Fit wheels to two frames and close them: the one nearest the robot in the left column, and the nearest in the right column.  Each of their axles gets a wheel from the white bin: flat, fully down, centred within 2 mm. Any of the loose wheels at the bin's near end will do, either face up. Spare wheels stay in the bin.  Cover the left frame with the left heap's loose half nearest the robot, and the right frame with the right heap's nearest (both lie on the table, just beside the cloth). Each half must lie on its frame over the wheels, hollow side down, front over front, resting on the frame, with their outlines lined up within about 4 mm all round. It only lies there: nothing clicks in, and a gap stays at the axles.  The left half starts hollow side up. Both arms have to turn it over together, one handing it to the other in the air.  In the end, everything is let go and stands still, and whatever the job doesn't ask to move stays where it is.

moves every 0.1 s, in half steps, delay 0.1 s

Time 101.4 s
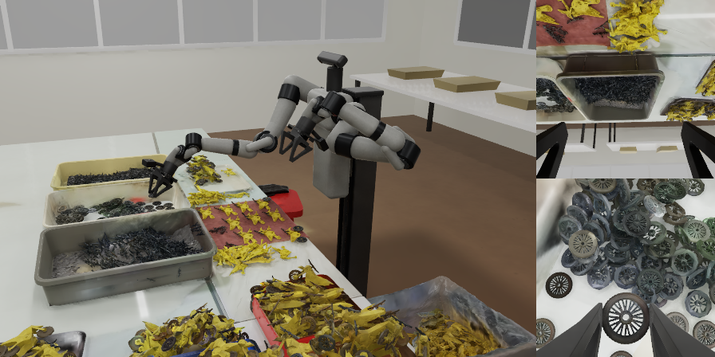C520 R387681696449577462436495577036e496637729 L514625640448583480533498406089e608619631

R503498491
R503498491
R503498491
R503498492
R503498492
R501500496
hold
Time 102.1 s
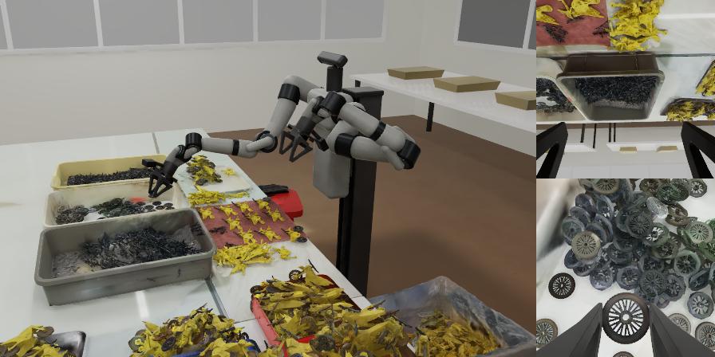C520 R387681695450577461435496576036e496637729 L514625640448583480533498406089e608619631

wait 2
R497494501501500503500e499502502
R487480506503496510500e497504509
R472460513506494517500e492506521
R461442520510492525500e486506533
R452424525515488533500e484506545
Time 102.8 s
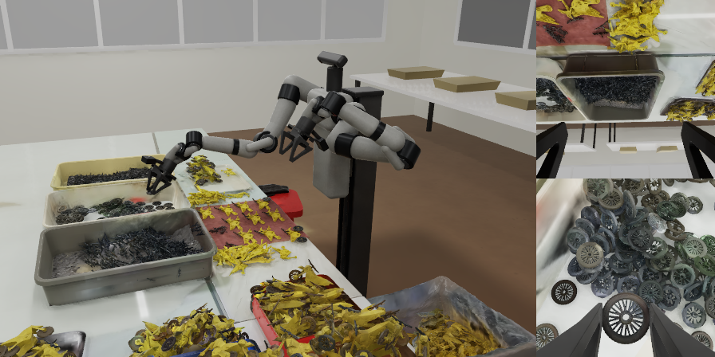C520 R385676693446574460432490573037e495637731 L514625640448583480533498406089e608619631

R450404520519484541500e480506554
R458396510520480544500e479502565
R472398500521474546500e480500573
R491406488525468548500e481498582
R513424475527464544500e480492589
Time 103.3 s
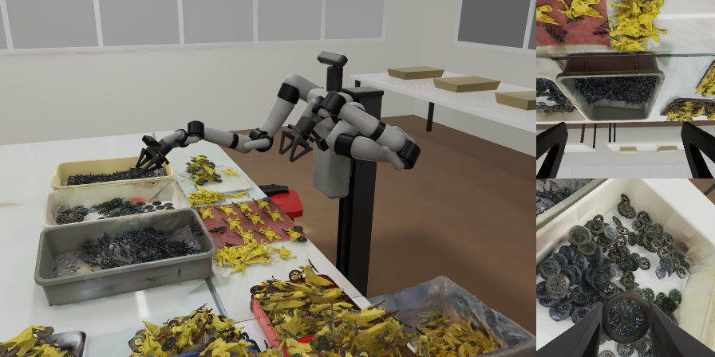C520 R378652691431558457428455554037e491638745 L514625640448583480533498406089e608619631

R538448465529460538500e482482596
R560476464531456533500e484474601
R582512468529452526500e491468605
R602548484529450515500e497460607
R621580506530452505500e503452610
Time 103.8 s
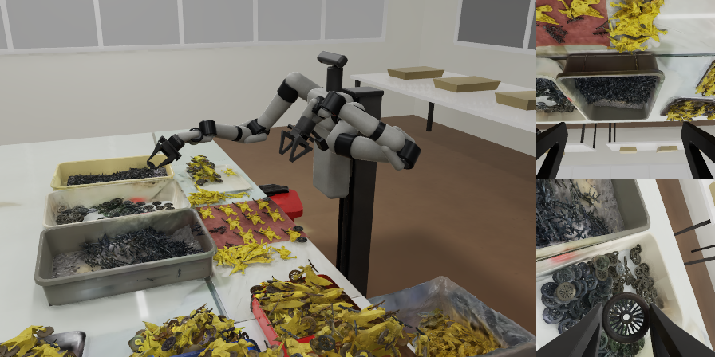C520 R396647678439552440431428508037e488633768 L514625640448583480533498406089e608619631

R633600532529456498500e510444608
R645610557526460488500e517436604
R652614585523466479500e525428601
R655606606521474472500e532424593
R655590618517482466500e537420584
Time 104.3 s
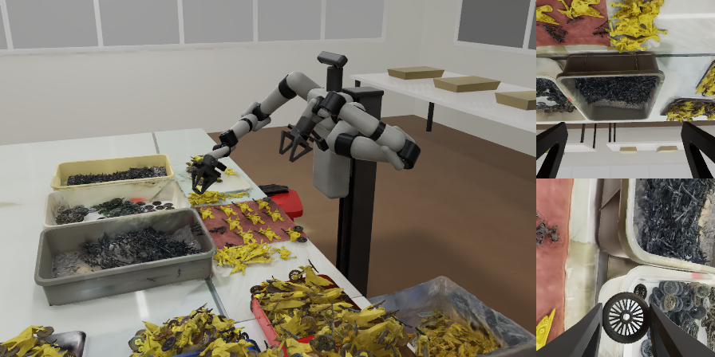C520 R437675687473571436428441465037e492619793 L514625640448583480533498406089e608619631

R651568621511490464500e543418575
R643546622509498463500e548420567
R633526613507504462500e550422556
R620508597504510465500e551426546
R606496582501516468500e550432538
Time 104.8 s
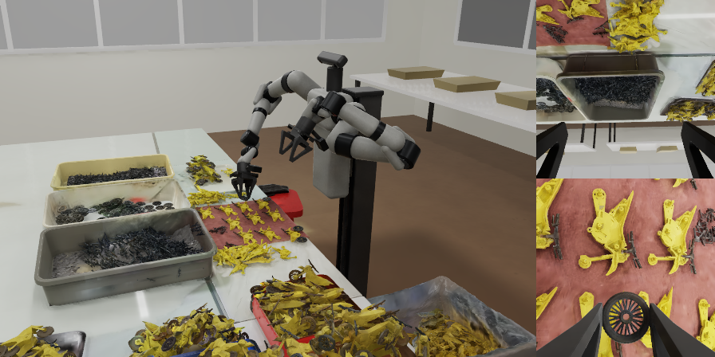C520 R478691715506581442415474455037e502601810 L514625640448583480533498406089e608619631

R589486566500518472500e547440530
R569482551498518476500e541448521
R549480535498516482500e535458515
R533482525498514489500e526468510
R515486512498510495500e517480506
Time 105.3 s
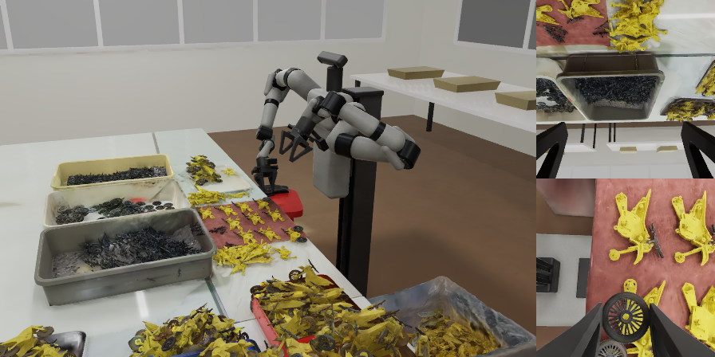C520 R500689728518578440406496466037e512589816 L514625640448583480533498406089e608619631

R500492506e508490503
R496496501
R494496500
R492496499
R494496500
R494496500
R496498501
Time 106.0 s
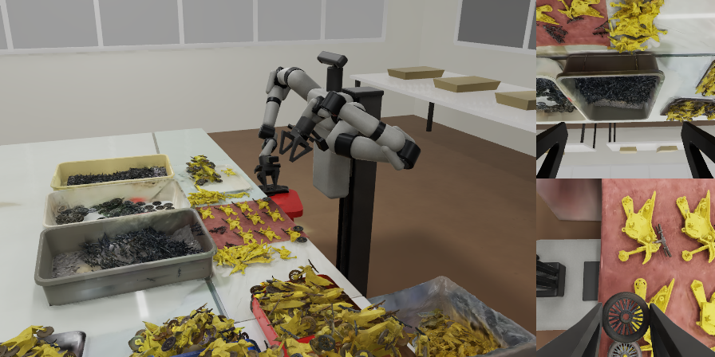C520 R502688729518577439405498469037e514587817 L514625640448583480533498406089e608619631

hold
hold
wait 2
R496504488
R494508475
R489518460
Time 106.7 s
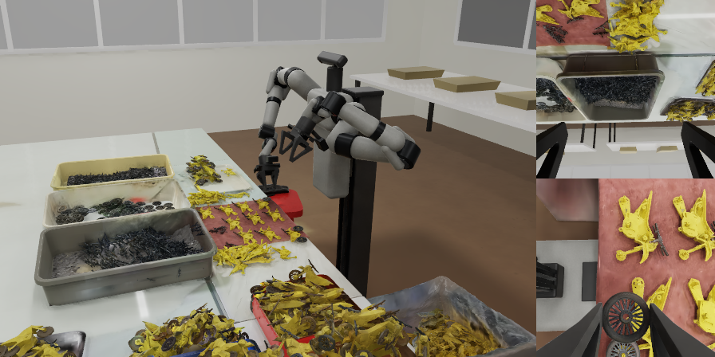C520 R501688729517577439405497470037e513587816 L514625640448583480533498406089e608619631

R491524448
R495538462500494500500
R499548478500488500500
R500546494503490499500
R503534497501492498500e483522483
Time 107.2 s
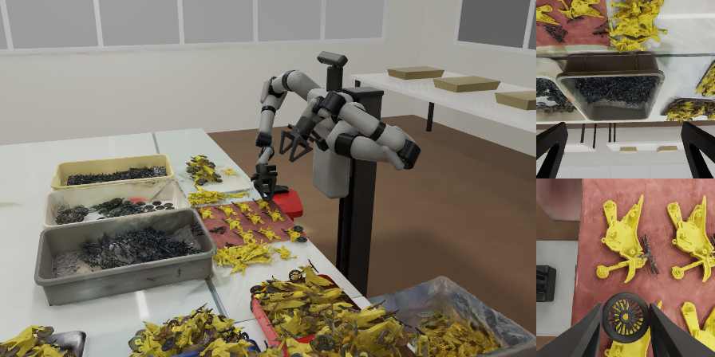C520 R499695721518578440406496467037e507597813 L514625640448583480533498406089e608619631

R506518496501494498500e488510487
R503508499
hold
hold
R503504499
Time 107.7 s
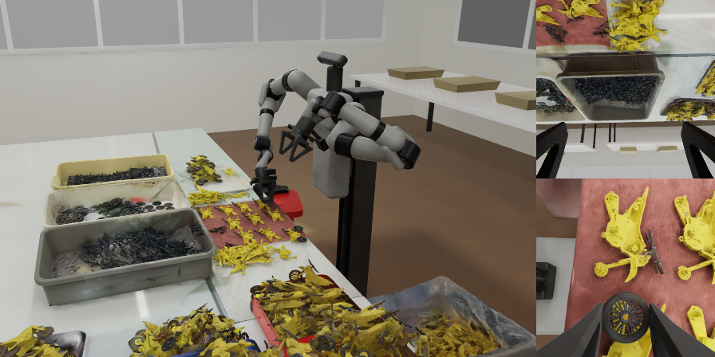C520 R498698720520577440407496464037e505599811 L514625640448583480533498406089e608619631

R503504499
hold
hold
hold
hold
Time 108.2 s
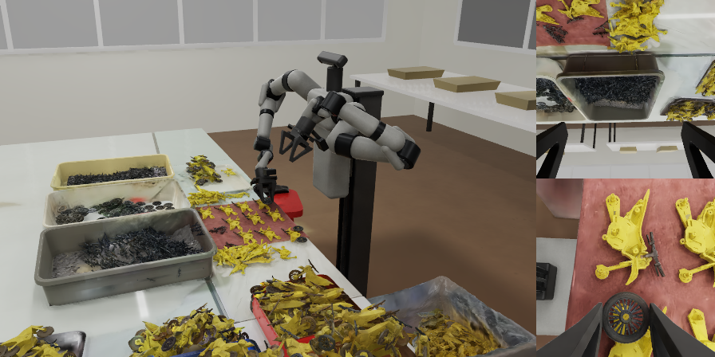C520 R499698720521577440407497464037e505600811 L514625640448583480533498406089e608619631

R502506501
R504510501500498500500
R504512501
R504512499501496498500
R504508499
R505502498
hold
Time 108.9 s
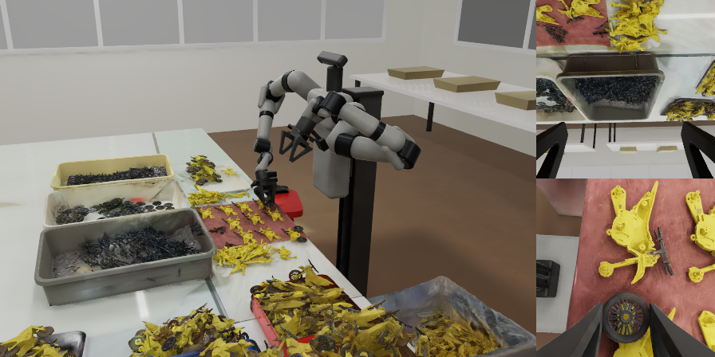C520 R500701720522578442408498462037e504601811 L514625640448583480533498406089e608619631

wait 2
R501488498497502501500
R501478498
R501464504497508501500
R499458515497512503500
R501458537499512502500
R502460552501510503500
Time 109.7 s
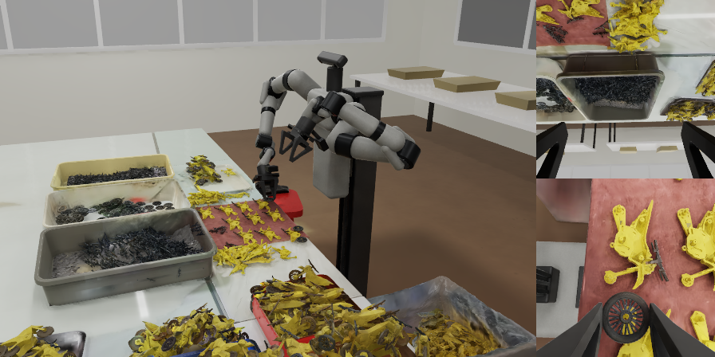C520 R501694721520576439406497465037e507596813 L514625640448583480533498406089e608619631

R499466549501508503500
R499474538
R498484518
R500492506
R502496501
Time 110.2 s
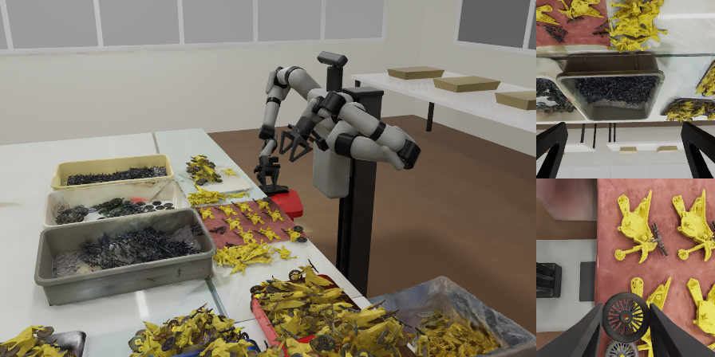C520 R501688729516577438405496470037e513586816 L514625640448583480533498406089e608619631

R502496501
R502496501
hold
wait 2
R498504487
R496510475
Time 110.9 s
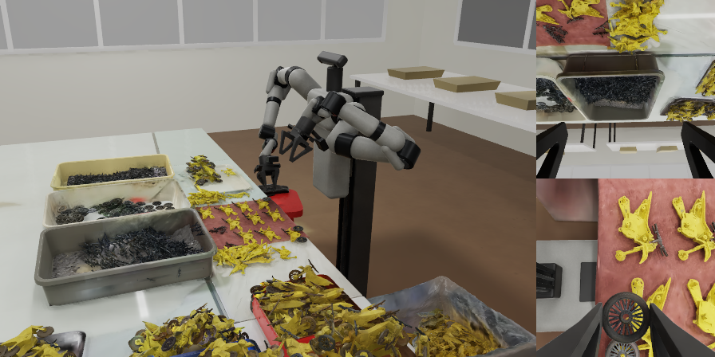C520 R501688729516577438405496470037e513587816 L514625640448583480533498406089e608619631

R492518459
R488522446501500498500
R489536460501496498500
R494546476498492499500
R498544493500494500500
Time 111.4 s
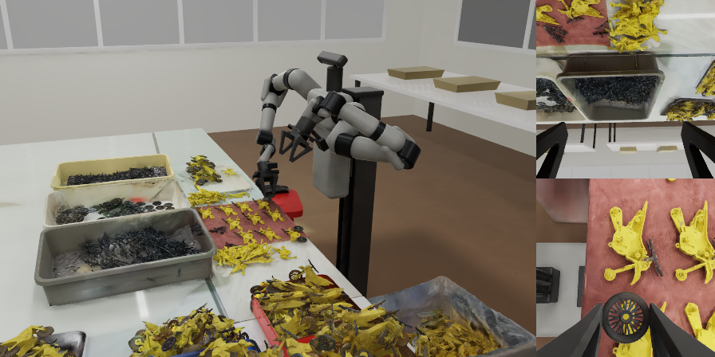C520 R500693721519577439406497467036e507595813 L514625640448583480533498406089e608619631

R500532494500494500500
R498514493
R495506496
R496502499
R497502497
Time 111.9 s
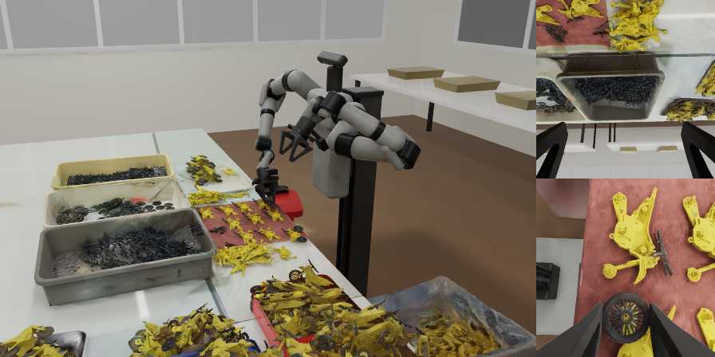C520 R501698721521577440407497464036e505599811 L514625640448583480533498406089e608619631

R496504499
R496504499
hold
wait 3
R498506499
R497510497500498500500
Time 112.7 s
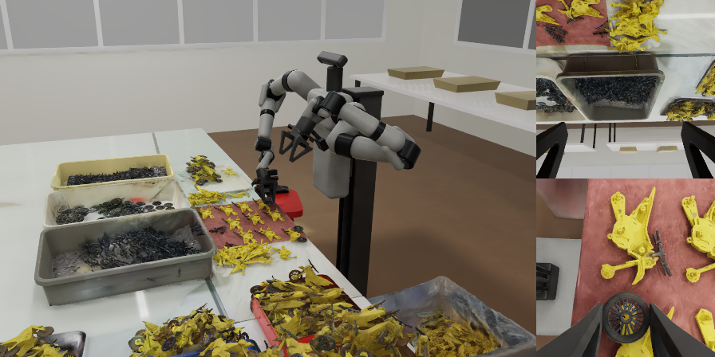C520 R500699720521577440407497464036e505600811 L514625640448583480533498406089e608619631

R497512497
R499510496500496500500
R501506496
R501506496
R502508501500496500500
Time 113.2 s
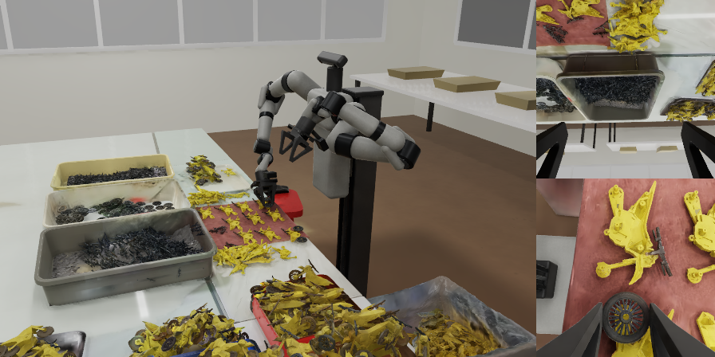C520 R499701720522578441407497462036e504602810 L514625640448583480533498406089e608619631

R502508501
hold
hold
hold
hold
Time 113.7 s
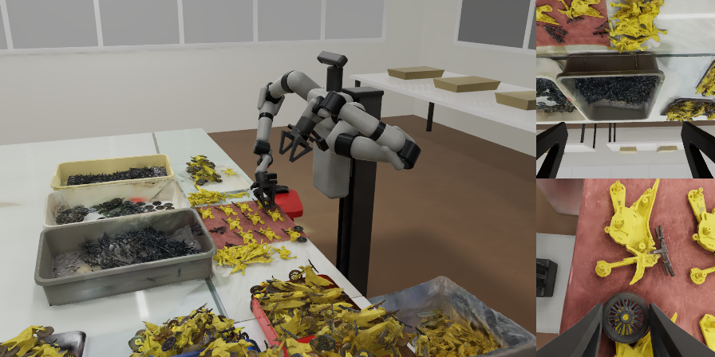C520 R499702720522578441408497461036e503603810 L514625640448583480533498406089e608619631

R500500500498500499514 L501508498503496499500
R500500500500500500509 L501514496506494496500
R499488502 L501528492512488491500
R502472501 L502538490515484488500
R496446499 L503550486518480485500
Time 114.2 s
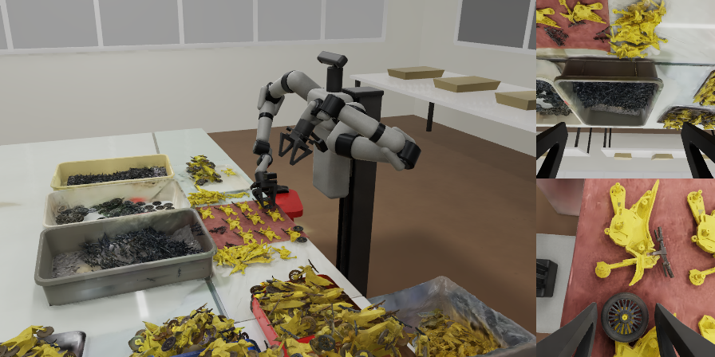C520 R499701719523577441408496460046e504602810 L514628639452586482538503408089e608619631

R494436504 L503556486521476484500
R470442506503506499500 L504562482523472483496
R454452504504510499500 L502562482524472481500
R421472505506516502489 L502564482524474481500e495518496
R404484501506520502489 L502564482524474481500e493520495
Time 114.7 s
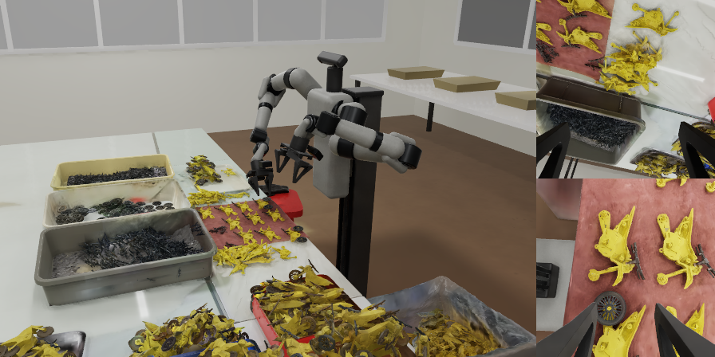C520 R493688718521578441407498464043e505594811 L514643636468595493559514420085e610621632

R388500504509522499488 L501552481521472484500
R386500497507522498494 L501552481521472484500
R386496492504522499490 L503560480523472483494
R387498495507522498493 L502564484526472482494
R387498495507522498489 L501562485526474482495
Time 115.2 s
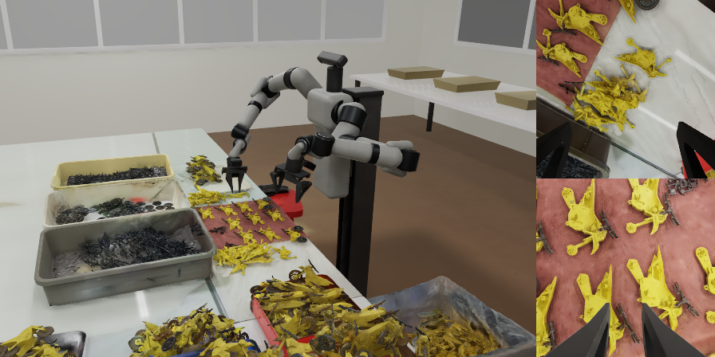C520 R463688720509582443401499483023e500596807 L515658631483598507579518441081e608623631

R386496490506522500493 L501562485524474481500e486514491
R388498491506520500491 L501562485523474483500e486516493
R388498491507520498494 L497550480522472487500
R395504485504518499495 L494546476522472487500
R404510478502512501500 L497558484525472484500
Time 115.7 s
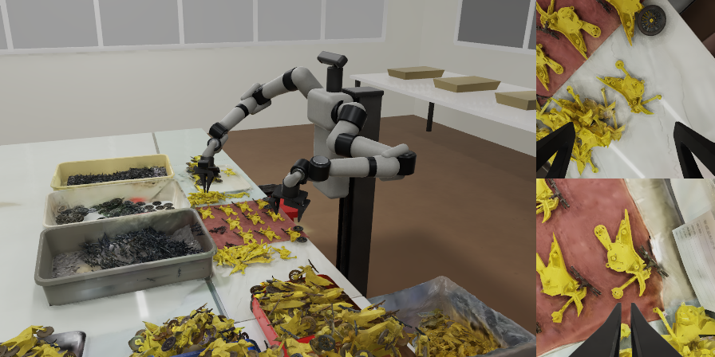C520 R433688720498586449400500503006e491603797 L516675628495596527593514465077e605624628

R426522475501506498500 L498558487525474484494
R441526476 L499558485524474481494e471492481
R461522477 L497552484521476482500e469490480
R473514480 L488536481517478489500
R477504481 L486534476510480495500
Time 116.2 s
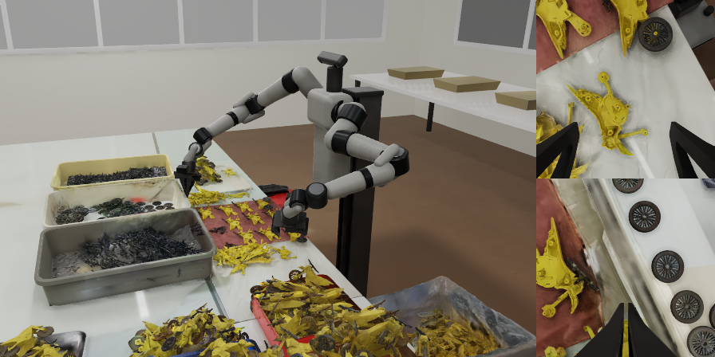C520 R415692716496587450400500508003e485610785 L517691626503587548599503489071e598621623

R477502487 L492544486509486493500
R481500489 L496538492506494496500
R481500489 L497520484
R501496498 L492506493
R520492503 L506510502
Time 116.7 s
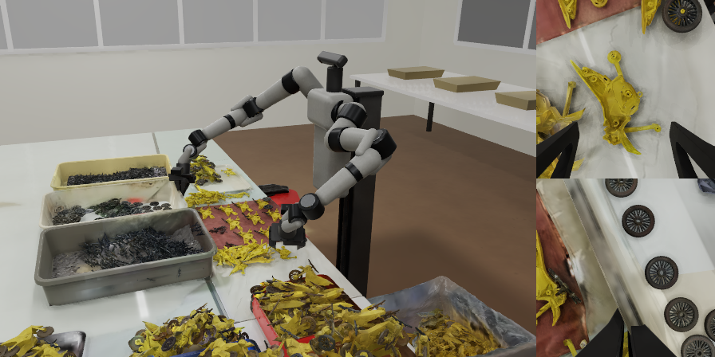C520 R411693714497586450400501508002e484612780 L515698623500585553600501498071e584607617

R546480513499500502525 L506508502e486486497
R557474536504504501525 Le484482496
R551468542504504501540
R540466536501504503529 L495494496
R520478522501502503516 L496496499
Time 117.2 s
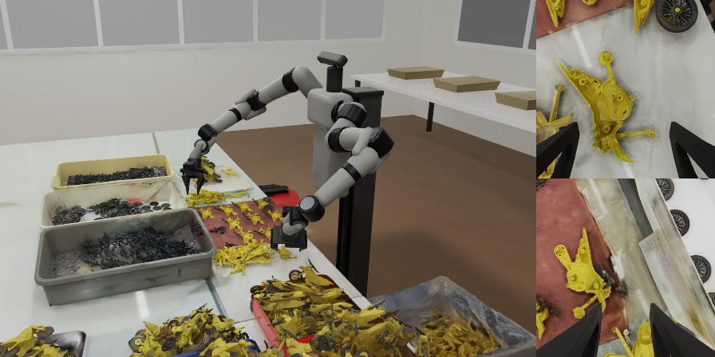C520 R424687715498586448400501506044e487607790 L516700623502585553600499498071e582605616

R503494514
R497500508 L503504503
R501502504 L504504501
R498502506
R498502506
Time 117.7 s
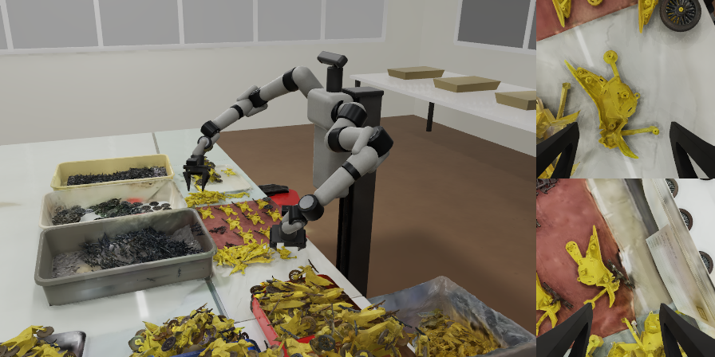C520 R426685717497586448400501506053e488604793 L515700623501585553600500497071e581605616

R499500504
R499500504
R499500504
hold
hold
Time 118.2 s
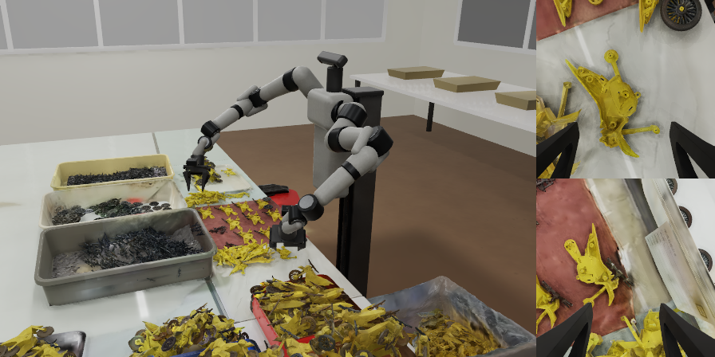C520 R426685717497586449400501507053e488604793 L515700623501585553600500498071e581605616

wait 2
R508502507502498501500
R517504513506494502500
R530504522509486503500
R537504526511482506500
R548506539513476505492
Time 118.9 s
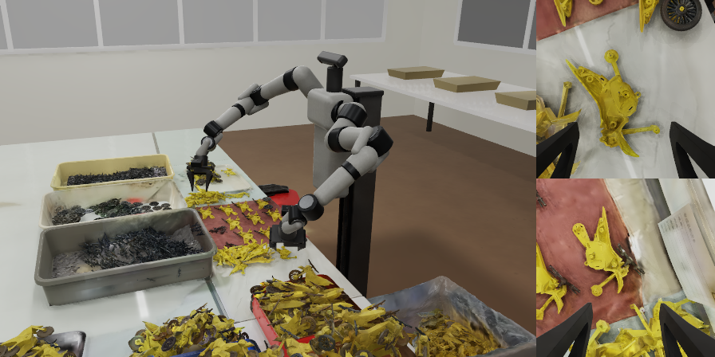C520 R430687721498589454400499502053e490602796 L515700623501585553600500498071e581605616

R557508548515472505492
R566508554517470506490
R569508555519468507495
R571508556521468506493
R569506555519468505495
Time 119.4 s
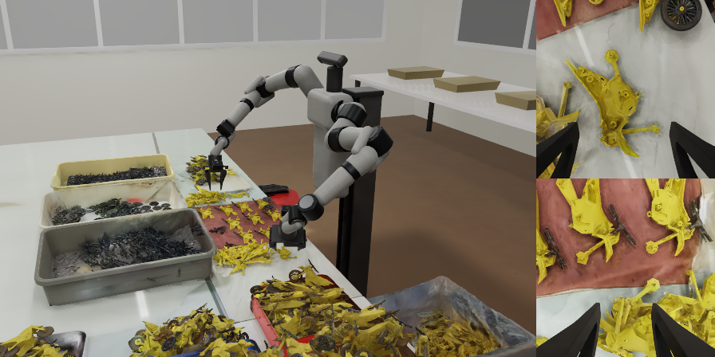C520 R446690734502595468403494476039e496594803 L515700623501585553600500498071e581605616

R568506553519468507492
R569508557521468508495
R572508554519468505493
R568506553519468505495
R559506547517472506493
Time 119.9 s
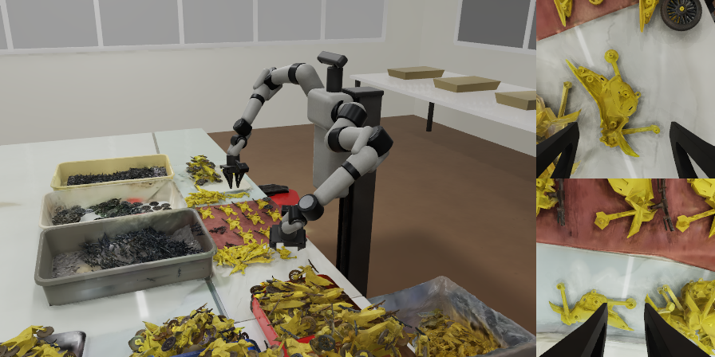C520 R464693749502599487414495449027e504586808 L515700623501585553600500498071e581605616

R555506541516474504500
R543516533512482502500
R533526525510490502500
R521528512506496502500
R513526500500500500500
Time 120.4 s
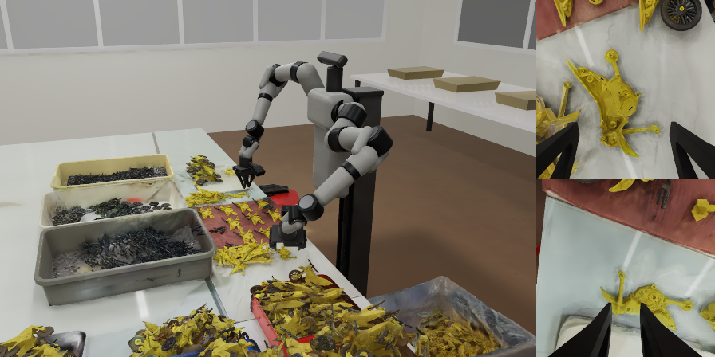C520 R475698759500600500423500436022e508583811 L515700623501585553600500498071e581605616

R504514495
R501508496
R498502495
R499502496
R499502496
R499502496
R501502496
